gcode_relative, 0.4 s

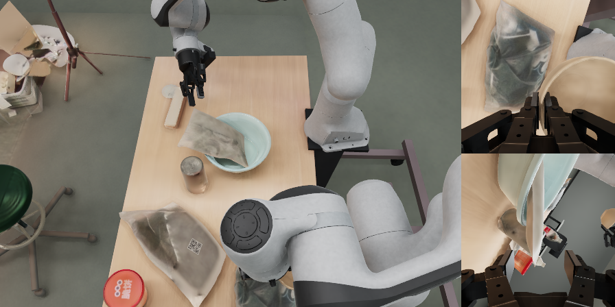R 442 -259 145, -23 94 -27, -55 11 83, 51. L 214 311 298, -22 -6 -97, -94 -26 23, 5. Camera 300 485 1053, 2 -51 -86, -100 -4 0

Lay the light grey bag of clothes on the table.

T1 G91 G1 X0.4 Y0.0 Z-0.1 A-0.1 B0.1 C0.1 S51.5
T2 G91 G1 X0.0 Y0.0 Z0.0 A0.0 B0.0 C0.0 S0.1
